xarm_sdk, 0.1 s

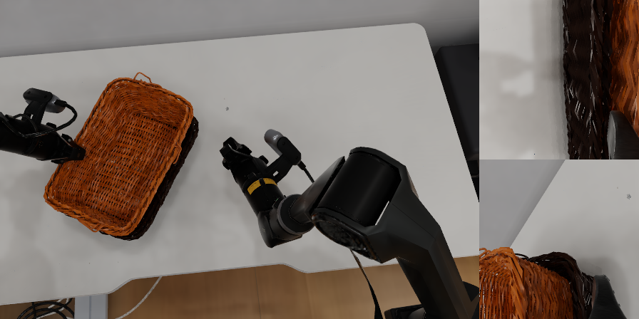R 361 -37 138, 84 25 -48, -29 -54 -79, 31. L 390 274 133, 12 -42 -90, -47 -82 32, 13. Camera 10 -6 949, 37 -4 -93, -11 -99 0
right.set_servo_cartesian([360.5, -37.1, 138.2, -121.1, -22.4, -60.3])
right.set_gripper_position(267)
left.set_servo_cartesian([389.6, 274.3, 132.8, 160.3, -17.3, -23.8])
left.set_gripper_position(114)

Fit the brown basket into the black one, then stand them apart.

right.set_servo_cartesian([356.6, -4.1, 125.6, -118.9, -19.7, -60.2])
right.set_gripper_position(262)
left.set_servo_cartesian([392.4, 276.0, 122.9, 161.4, -17.7, -24.1])
left.set_gripper_position(0)
